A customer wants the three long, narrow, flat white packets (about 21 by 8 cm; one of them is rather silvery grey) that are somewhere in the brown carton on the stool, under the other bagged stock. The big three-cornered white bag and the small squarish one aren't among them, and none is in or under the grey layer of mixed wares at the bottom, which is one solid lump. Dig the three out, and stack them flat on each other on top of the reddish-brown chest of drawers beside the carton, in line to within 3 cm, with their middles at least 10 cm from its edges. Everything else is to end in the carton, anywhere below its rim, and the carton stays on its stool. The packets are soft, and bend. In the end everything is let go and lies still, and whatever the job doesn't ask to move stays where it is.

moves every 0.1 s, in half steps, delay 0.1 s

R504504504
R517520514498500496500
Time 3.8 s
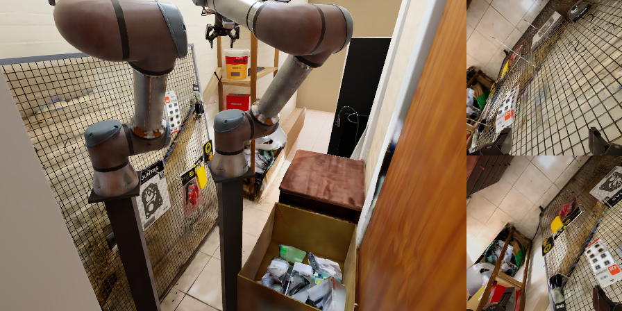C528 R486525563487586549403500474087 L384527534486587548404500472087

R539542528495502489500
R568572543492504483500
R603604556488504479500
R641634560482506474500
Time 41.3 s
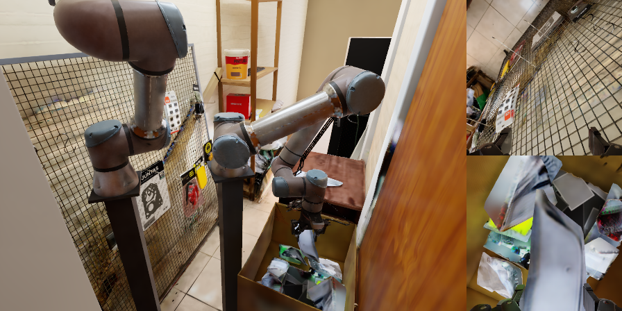C528 R577697440500600500400500491068 L384527534486587548404500472087

R531370595500430500490
R531370595500430500490
R533372600500430500490
R534374604500432500490
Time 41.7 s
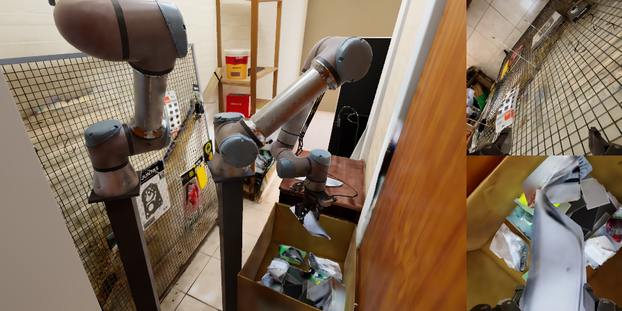C528 R581682451500600500407500463068 L384527534486587548404500472087

R541374616500432500490
R546376627500432500490
R536406602500448500490
R540406608500448500490
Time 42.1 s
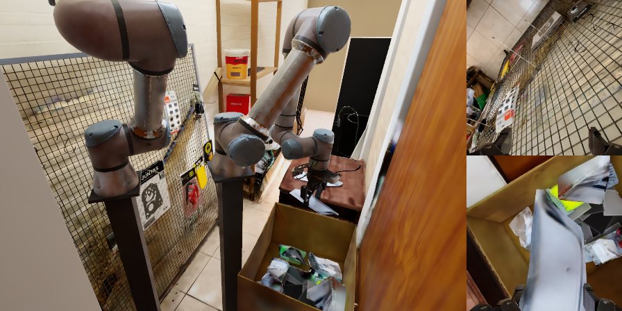C528 R586667465499600500421499439068 L384527534486587548404500472087

R543406615500446500490
R550398627500442498490
R555390640500436498490
R542414611500450498490
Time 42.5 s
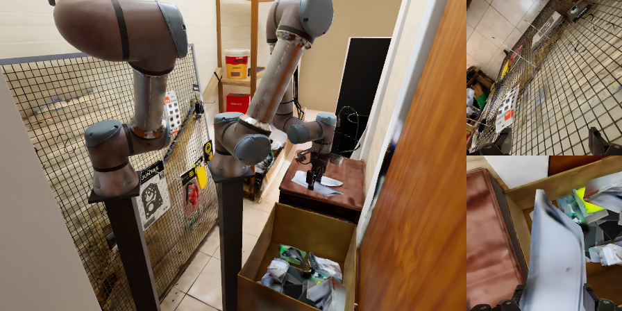C528 R591656479500600500437499422068 L384527534486587548404500472087

R543410613500450500490
R545408617500448500490
R535426594500458500490
R525446569500470500490
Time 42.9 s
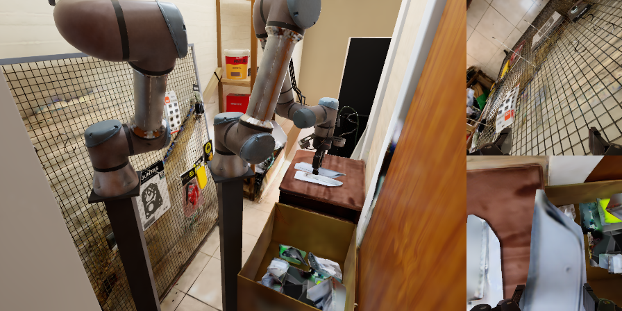C528 R597645492500600500455499411068 L384527534486587548404500472087

R514466542500482500490
R508482521500492500490
R505490511
R503494506
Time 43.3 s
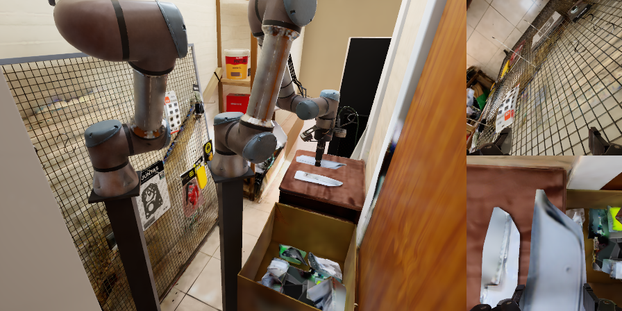C528 R598641497500600499461499408068 L384527534486587548404500472087

R502498504
hold
hold
hold
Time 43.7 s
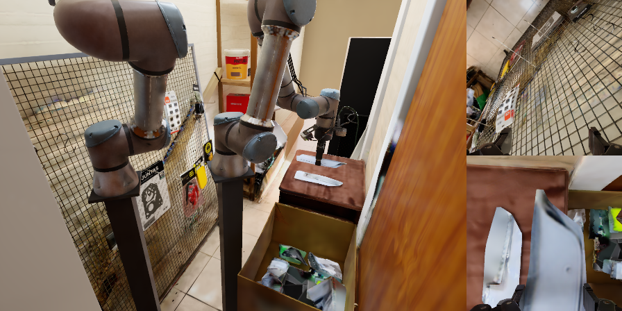C528 R598641498500600500462499408068 L384527534486587548404500472087

hold
R505508507
R520530526
R537562554
R556602584
R564638609
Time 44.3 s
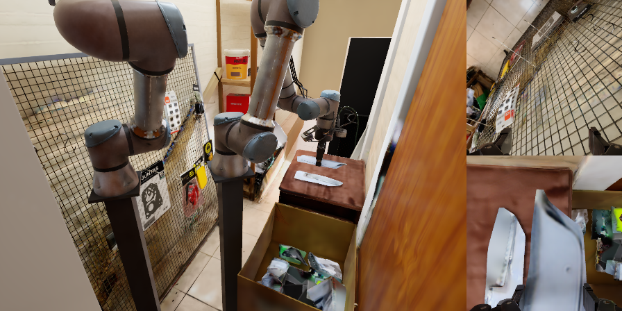C528 R601645502500600500461500408068 L384527534486587548404500472087

R565668621
R555682620
R542676605
R527646579
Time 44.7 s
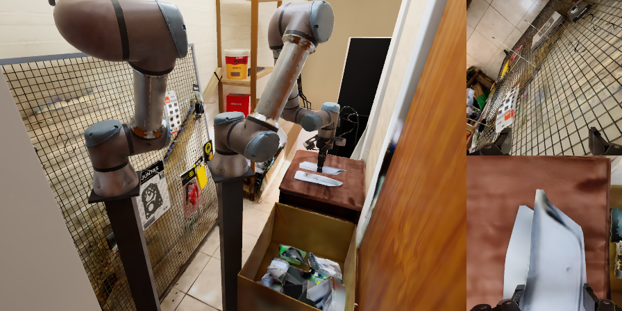C528 R609665516500600500461500408068 L384527534486587548404500472087

R515602552
R507562529
R503534514
R499516506
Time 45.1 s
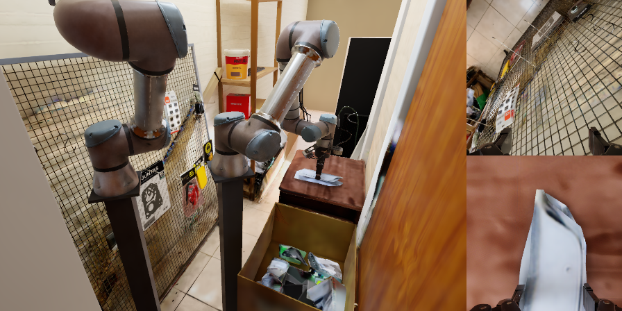C528 R611676522500600500461500408068 L384527534486587548404500472087

R500508504
hold
hold
hold
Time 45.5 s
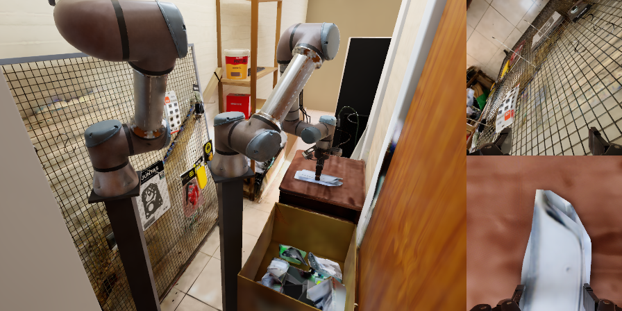C528 R611678522500600500462499408068 L384527534486587548404500472087

R500498498500500500520
R500500498500500500520
R500500498500500500520
R500500498500500500520
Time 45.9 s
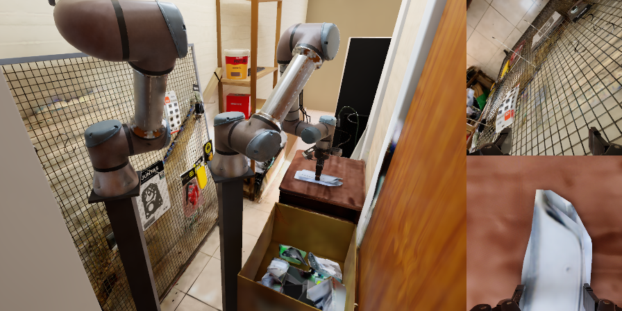C528 R611678522500600500462499408071 L384527534486587548404500472087

R493456491500500500517
R486414483500502500500
R464390456500510500500
R442380432500516500500
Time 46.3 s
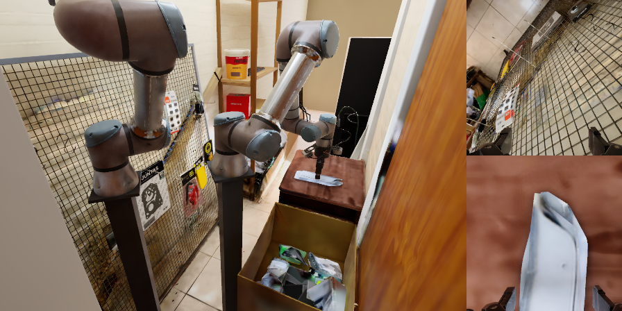C528 R610672521500600499461499408087 L384527534486587548404500472087

R424382412500520500500
R411386399500524500500
R406390392500526500500
R404392388500526500500
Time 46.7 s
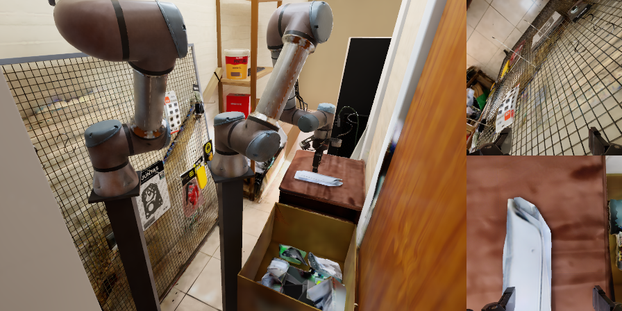C528 R601657511500600500453499411087 L384527534486587548404500472087

R402394388500526500500
R403394386500526500500
R424420414500520500500
R447446441500514500500
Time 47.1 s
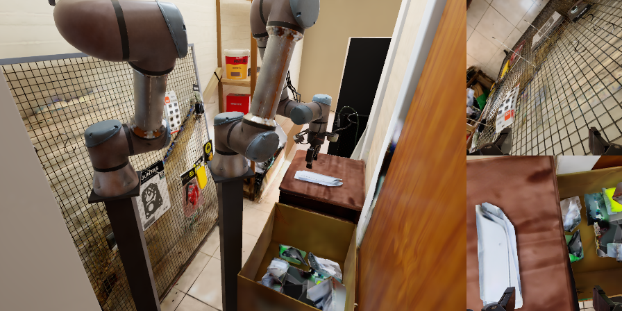C528 R590644497500600500444499417087 L384527534486587548404500472087

R469470467500508500500
R484486482
R493494491
R496498496
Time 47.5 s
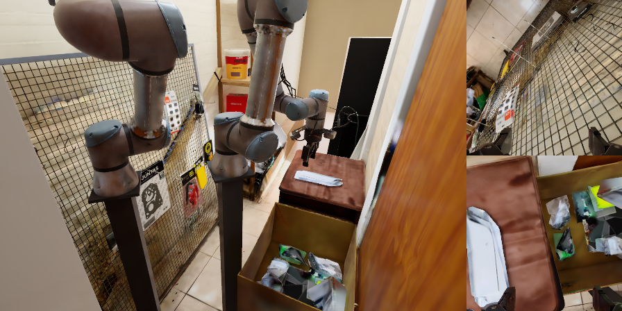C528 R586641493500600500441499419087 L384527534486587548404500472087

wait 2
R504502504
R504502504
R504502504
R504502504
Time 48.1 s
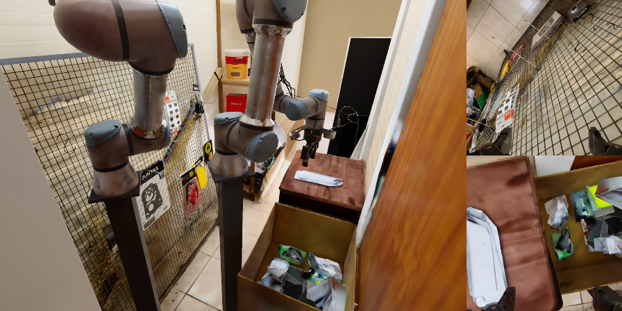C528 R585641493500600499441499419087 L384527534486587548404500472087

hold
hold
hold
hold
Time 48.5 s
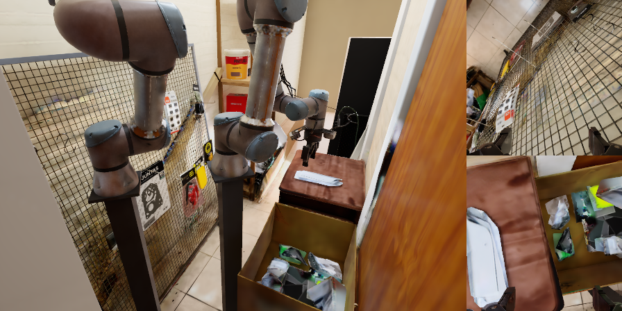C528 R586641493500600500441499419087 L384527534486587548404500472087

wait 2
R503504494500502500500
R510516483500510500500
R524534464500520500500
R536560437500532500500
R547586408500546500500
R552614378500558500500
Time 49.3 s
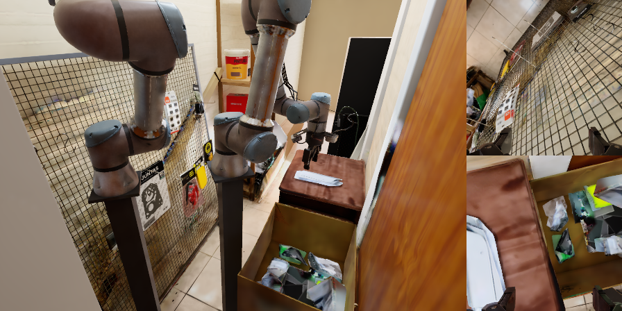C528 R589646488500600500434500425087 L384527534486587548404500472087

R547640346500570500500
R534664316500580500500
R521632349500564500500
R500646331500570500500
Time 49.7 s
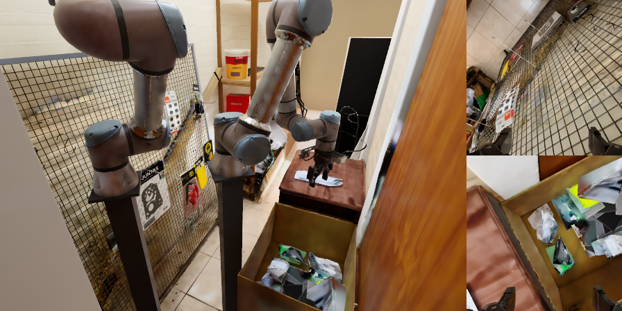C528 R595662470500600500416500446087 L384527534486587548404500472087

R476660315500576500500
R444682292500586500500
R446648332500570500500
R415658325500574500500
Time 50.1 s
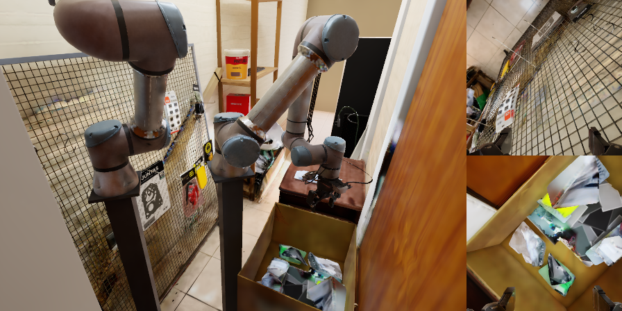C528 R592681448500600500403500475087 L384527534486587548404500472087

R382662326500578500500
R399628364500562500500
R369638363500568500500
R344638372500570500500
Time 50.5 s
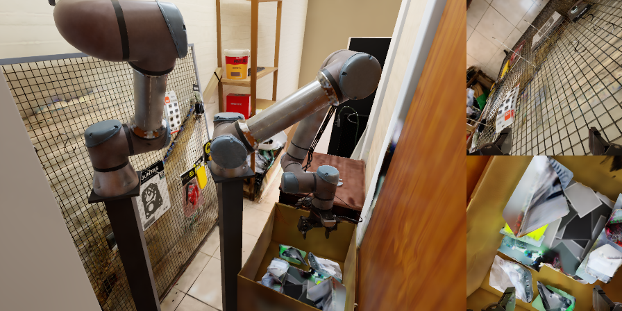C528 R580699430500600500400500503087 L384527534486587548404500472087

R317644378500576500500
R350612409500560500500
R342604426500558500500
R343594445500554500500
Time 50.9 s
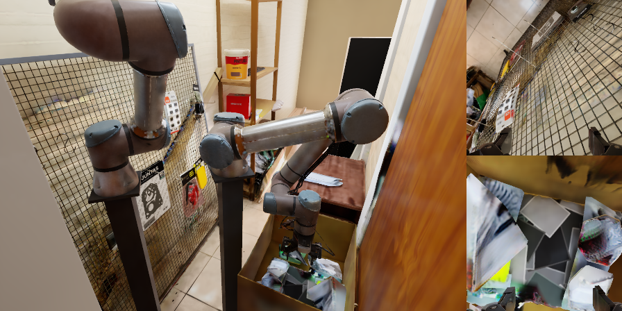C528 R561714416500600500405500531087 L384527534486587548404500472087

R345586457500552500500
R360574470500546500500
R391554481500536500500
R427534489500524500500
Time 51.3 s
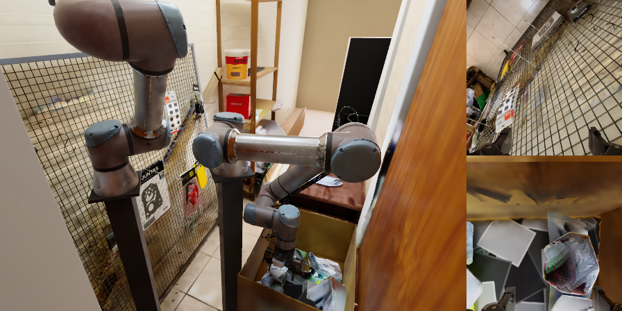C528 R544724411500600500413500550087 L384527534486587548404500472087

R456520496500514500500
R476510498500508500500
R488506499
R494504499
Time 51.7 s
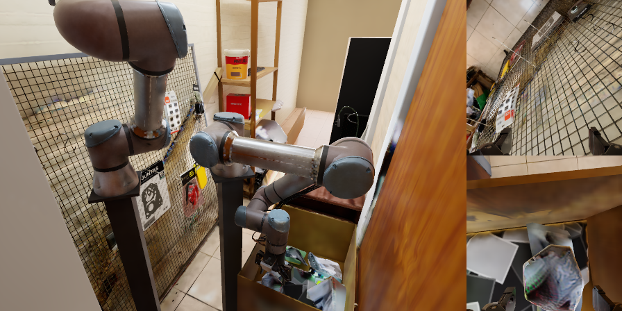C528 R539726411500600500416500554087 L384527534486587548404500472087

R496502500
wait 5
R502532500500496500500
R504590500500490500500
R502620500500488500500
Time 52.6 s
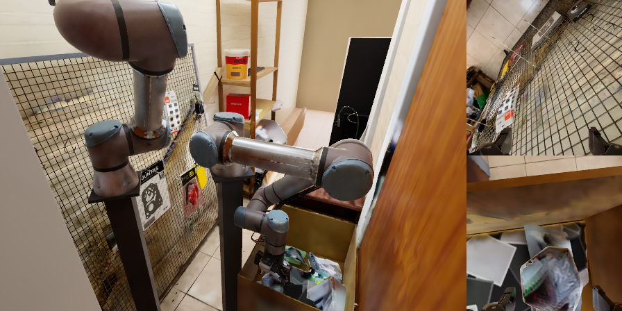C528 R538728410500600500416500555087 L384527534486587548404500472087

R502606502500490500500
R500576502500492500500
R500544502
R500522502
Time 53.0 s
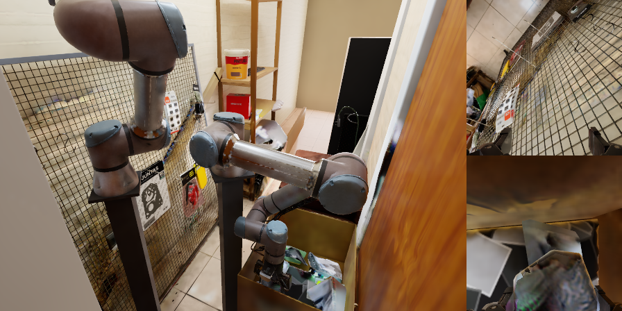C528 R538740410500600500414500551087 L384527534486587548404500472087

R500510502
R500504502
hold
hold
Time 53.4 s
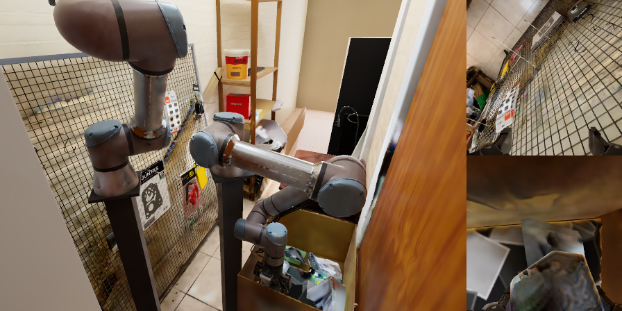C528 R538742411500600500414500551087 L384527534486587548404500472087

hold
hold
R500500498500500500460
R500500498500500500460
R500500498500500500460
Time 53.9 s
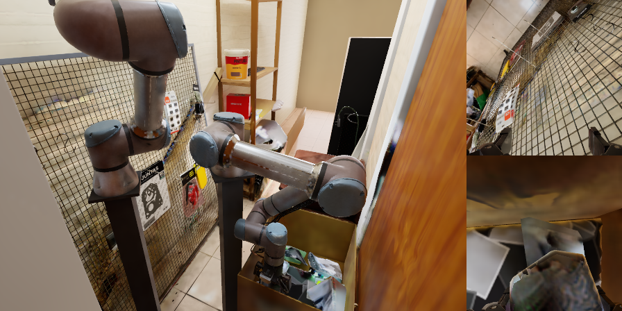C528 R538742411500600500414500550087 L384527534486587548404500472087

hold
R500500498500502500460
R500500498500502500460
R527466487500500500460
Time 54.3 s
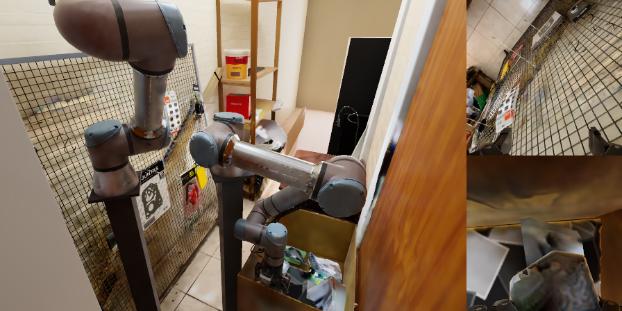C528 R538742411500600500414500550073 L384527534486587548404500472087

R555432473500500500460
R553434475
R540446482
R523466490
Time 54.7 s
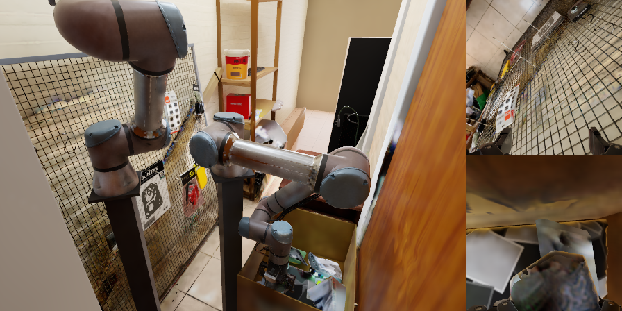C528 R544735408500600500414500551073 L384527534486587548404500472087

R510482497
R504492498
hold
hold
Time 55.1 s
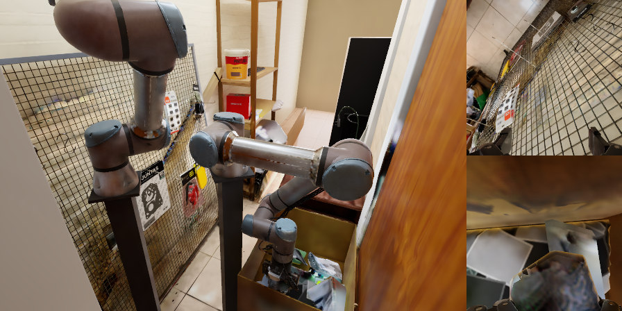C528 R545733407500600500414500551073 L384527534486587548404500472087

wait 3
R517514494500502500490
R557542473500508500490
R599568453500512500490
R612572447500514500490
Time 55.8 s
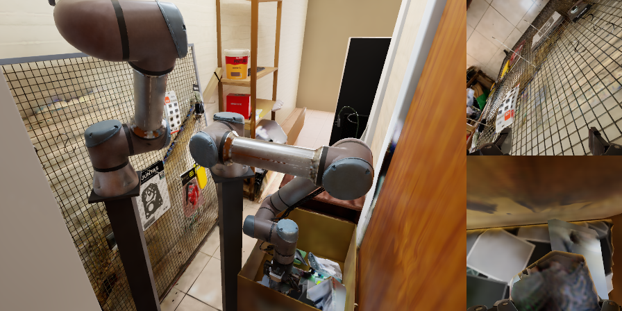C528 R548736406500600500414500552073 L384527534486587548404500472087

R593554455500510500490
R563534468500508500490
R536518481
R519508490
